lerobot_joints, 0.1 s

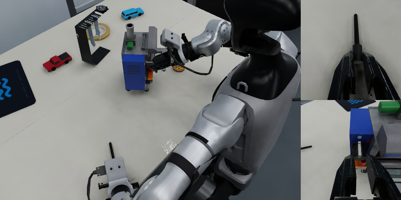R joints -49 -39 24 -38 96 58 -52, 289 2 160, 67 56 -49, 63 -77 -1, 17. L joints 0 89 -70 15 -75 -55 -20, 187 285 9, 71 -45 -54, -55 -84 -2, 13. Camera -78 437 711, 40 -46 -79, -75 -66 0
{"right_j1.pos": -48.7, "right_j2.pos": -39.4, "right_j3.pos": 24.4, "right_j4.pos": -37.6, "right_j5.pos": 96.3, "right_j6.pos": 58.5, "right_j7.pos": -51.8, "right_grip.pos": 22, "left_j1.pos": -0.5, "left_j2.pos": 88.6, "left_j3.pos": -70.5, "left_j4.pos": 14.8, "left_j5.pos": -74.6, "left_j6.pos": -55.1, "left_j7.pos": -20.4, "left_grip.pos": 17}

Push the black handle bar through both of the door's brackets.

{"right_j1.pos": -48.7, "right_j2.pos": -39.4, "right_j3.pos": 24.4, "right_j4.pos": -37.6, "right_j5.pos": 96.3, "right_j6.pos": 58.5, "right_j7.pos": -51.8, "right_grip.pos": 0, "left_j1.pos": -0.2, "left_j2.pos": 89.4, "left_j3.pos": -70.5, "left_j4.pos": 13.9, "left_j5.pos": -74.8, "left_j6.pos": -55.2, "left_j7.pos": -20.2, "left_grip.pos": 0}
